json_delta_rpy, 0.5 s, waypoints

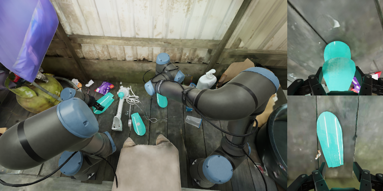R 542 -89 67, 1 0 -100, 1 100 0, 67. L 390 331 53, 29 -22 -93, 61 79 0, 75. Camera -81 -9 983, 52 3 -86, 5 -100 -1

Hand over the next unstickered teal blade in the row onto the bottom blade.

{"right": {"position": {"x": 2.6, "y": -5.4, "z": -5.3}, "rotation": {"roll": 0.0, "pitch": -1.0, "yaw": 3.3}}, "left": {"position": {"x": -4.0, "y": 1.1, "z": -10.7}, "rotation": {"roll": -0.2, "pitch": 0.0, "yaw": 0.1}, "grip": 0.40}}
